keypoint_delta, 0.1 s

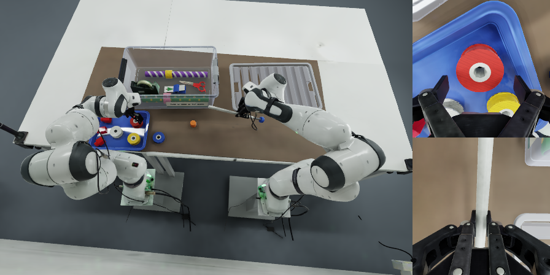R 192 1037 590, -40 92 -1, -4 -1 100, 17. L -414 1112 587, 2 100 -3, 88 -3 -47, 88. Camera 1171, 1 92 39, 100 -1 0

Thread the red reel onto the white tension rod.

R500500500499500516501500484 L502502498499503502494497512
